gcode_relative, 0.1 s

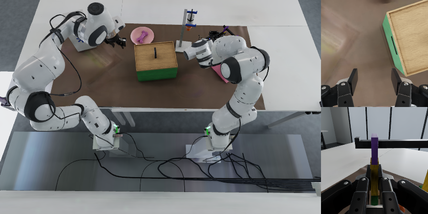R 636 -437 212, 58 -82 0, -82 -58 -1, 13. L 426 280 315, 23 -5 -97, -18 -98 0, 58. Camera -310 20 1193, 36 -1 -93, 1 -100 1

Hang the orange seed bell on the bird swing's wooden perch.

T1 G91 G1 X0.0 Y0.0 Z0.0 A0.0 B0.0 C0.0 S0.3
T2 G91 G1 X0.0 Y0.0 Z0.0 A0.0 B0.0 C0.0 S57.6
